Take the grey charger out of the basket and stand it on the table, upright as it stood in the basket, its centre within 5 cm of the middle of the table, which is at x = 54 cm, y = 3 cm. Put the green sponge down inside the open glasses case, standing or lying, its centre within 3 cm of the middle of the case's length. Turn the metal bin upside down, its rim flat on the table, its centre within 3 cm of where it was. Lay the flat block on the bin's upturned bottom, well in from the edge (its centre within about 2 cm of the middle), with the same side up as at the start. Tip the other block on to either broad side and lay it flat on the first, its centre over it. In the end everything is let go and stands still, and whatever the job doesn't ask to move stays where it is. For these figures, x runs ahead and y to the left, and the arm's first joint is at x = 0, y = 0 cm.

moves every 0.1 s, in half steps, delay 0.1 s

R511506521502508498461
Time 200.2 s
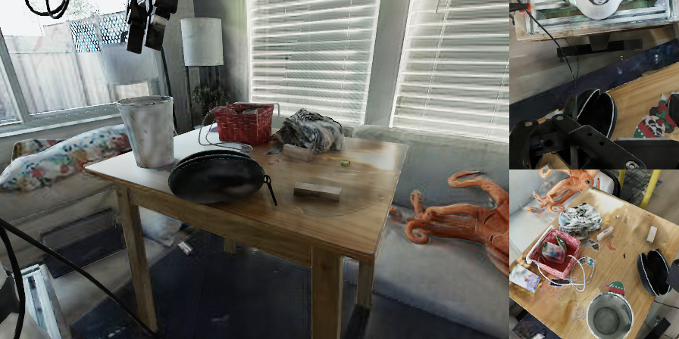C522 R454502363477595478441504580087e382441299

R523512542502518496461
R536518566504528494465
R543520583506534494474
R544518587506536494484
R548516589504538494493
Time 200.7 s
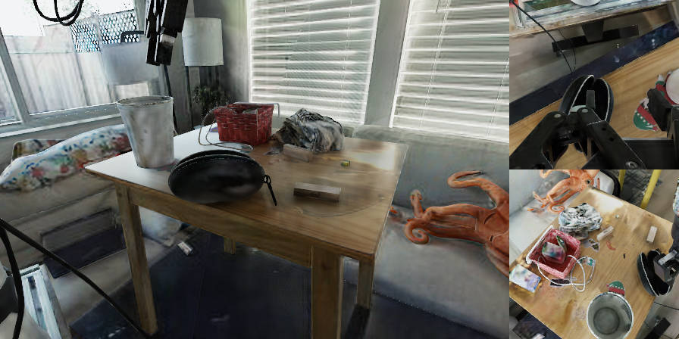C522 R458506370479596483450505586052e385440302

R552514592504540494500
R550512589504538494500
R552512592504538494500
R552512592504540494500
R550512589504538494500
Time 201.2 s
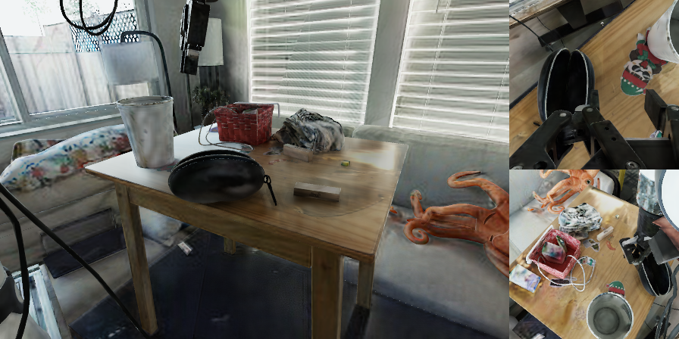C522 R466510385481598489470504595048e393437310

R552514592504540494500
R552514592505540492500
R550512589505538492500
R550512591504538494500
R552514592504540494500
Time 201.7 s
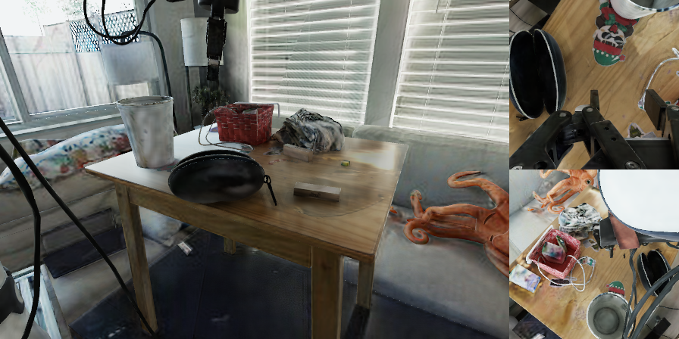C522 R475514400485599495492504600048e401437318

R552514590504538494500
R552514592502540494500
R554514592502540494500
R554514590501538492500
R558514588499538492500
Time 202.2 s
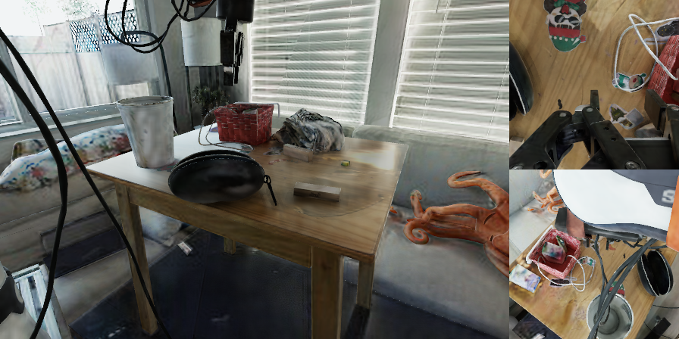C522 R483518416489599500515501599048e410438327

R560516588497538490500
R561514586497536490500
R559514586497536490500
R555514580497532490500
R547510573497528490500
